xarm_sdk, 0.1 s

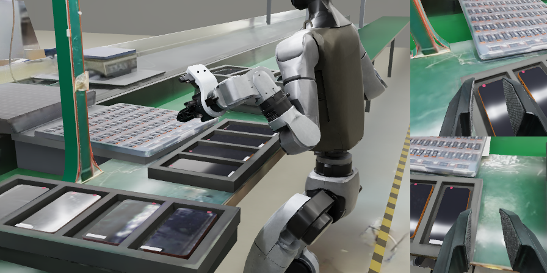R 199 -241 168, 81 26 -52, 27 -96 -5, 28. L 209 256 162, 86 -20 -47, -21 -98 4, 28. Camera -429 1175 451, 51 -81 -29, -84 -54 0
right.set_servo_cartesian([199.1, -241.4, 167.8, -174.8, -58.6, 11.4])
right.set_gripper_position(285)
left.set_servo_cartesian([209.4, 256.0, 162.0, 175.6, -62.1, -8.0])
left.set_gripper_position(289)

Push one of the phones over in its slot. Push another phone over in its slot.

right.set_servo_cartesian([221.8, -183.4, 136.2, -175.7, -57.0, 10.7])
right.set_gripper_position(246)
left.set_servo_cartesian([232.9, 213.1, 127.1, 178.2, -60.5, -3.5])
left.set_gripper_position(243)
